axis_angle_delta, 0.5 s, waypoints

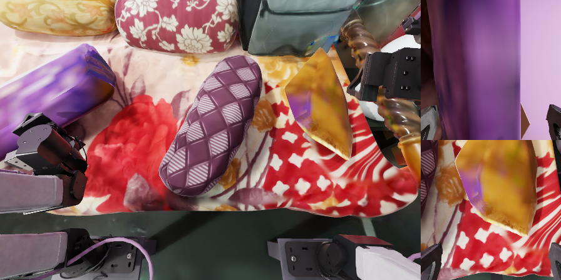R 279 -298 395, 48 -7 -87, -13 -99 1, 89. L 299 444 225, 66 73 -18, 11 15 98, 88. Camera 55 -3 648, 45 1 -90, 1 -100 -1

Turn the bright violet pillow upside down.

right position: 0.0 0.0 0.0; gripper: 8.9
left position: -3.3 -3.2 3.4; rotation: 0.00 0.94 -0.33 20.8; gripper: 8.9
